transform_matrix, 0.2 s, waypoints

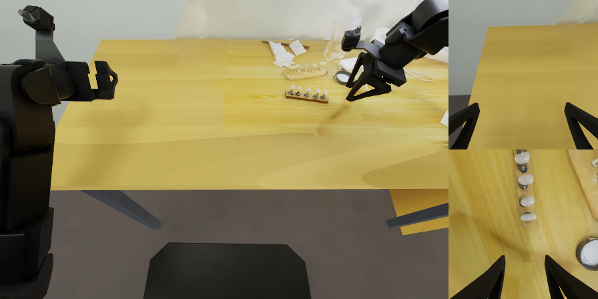R 586 -278 53, 7 27 -96, 96 -27 0, 45. L 563 310 95, 82 0 -58, 0 -100 0, 99. Base. Camera 221 24 386, 51 0 -86, 1 -100 1
right matrix: 0.261 0.963 0.069 0.586 0.926 -0.270 0.265 -0.278 0.274 -0.005 -0.962 0.053; gripper: 0.045
left matrix: 0.575 -0.005 0.818 0.563 -0.006 -1.000 -0.002 0.310 0.818 -0.004 -0.575 0.095; gripper: 0.099
base: 0.000 0.000 0.000

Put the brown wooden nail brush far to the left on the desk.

right matrix: 0.261 0.963 0.069 0.567 0.926 -0.270 0.265 -0.328 0.274 -0.005 -0.962 0.053; gripper: 0.046
left matrix: 0.576 -0.005 0.818 0.564 -0.011 -1.000 0.002 0.311 0.818 -0.010 -0.576 0.096
base: 0.000 0.000 -0.002
